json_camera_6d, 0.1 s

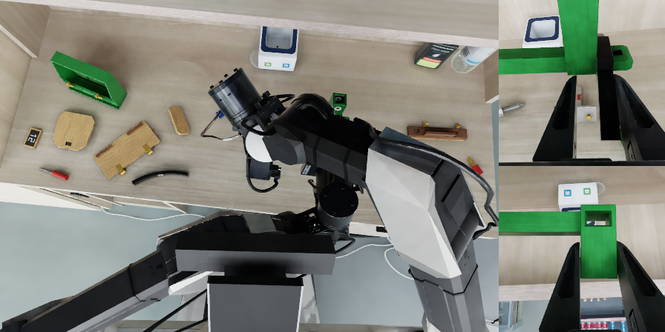R 29 -104 649, 4 -38 93, -99 -13 -1, 26. L 159 -57 672, 11 -89 43, 99 13 2, 27. Camera 830, 0 -23 -97
{"right": {"position": [0.029, -0.104, 0.649], "rotation": [-0.119, 0.918, 0.379, -0.992, -0.126, -0.006], "gripper": 0.026}, "left": {"position": [0.159, -0.057, 0.672], "rotation": [0.075, -0.427, -0.901, 0.991, 0.131, 0.021], "gripper": 0.027}}

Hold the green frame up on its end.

{"right": {"position": [0.027, -0.103, 0.649], "rotation": [-0.117, 0.921, 0.372, -0.992, -0.126, -0.002], "gripper": 0.000}, "left": {"position": [0.161, -0.056, 0.670], "rotation": [0.076, -0.426, -0.902, 0.990, 0.140, 0.017], "gripper": 0.026}}
